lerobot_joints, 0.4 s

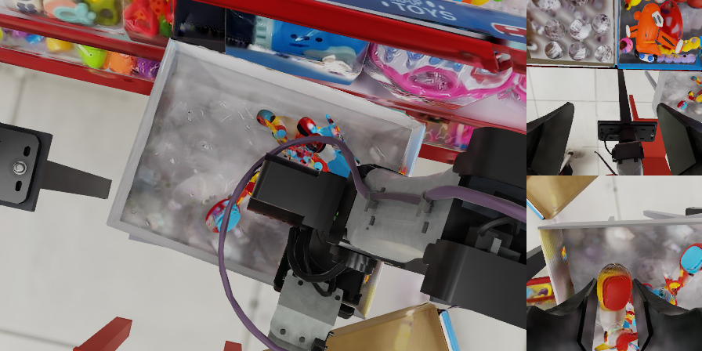R joints 83 111 29 -7 -28 -87, -23 -98 128, -46 6 -88, 16 99 -1, 35. L joints 12 86 109 -87 5 9, 276 360 538, 45 1 -89, 3 -100 1, 87. Camera -5 5 948, 7 -2 -100, 22 -98 4
{"right_j1.pos": 83.0, "right_j2.pos": 111.3, "right_j3.pos": 28.9, "right_j4.pos": -7.0, "right_j5.pos": -27.8, "right_j6.pos": -87.3, "right_grip.pos": 40, "left_j1.pos": 11.7, "left_j2.pos": 86.3, "left_j3.pos": 109.3, "left_j4.pos": -86.9, "left_j5.pos": 4.8, "left_j6.pos": 9.2, "left_grip.pos": 100}

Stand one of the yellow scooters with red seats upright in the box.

{"right_j1.pos": 86.0, "right_j2.pos": 121.3, "right_j3.pos": 26.4, "right_j4.pos": 6.7, "right_j5.pos": -29.9, "right_j6.pos": -90.9, "right_grip.pos": 0, "left_j1.pos": 11.7, "left_j2.pos": 86.3, "left_j3.pos": 109.3, "left_j4.pos": -86.9, "left_j5.pos": 4.8, "left_j6.pos": 9.2, "left_grip.pos": 100}
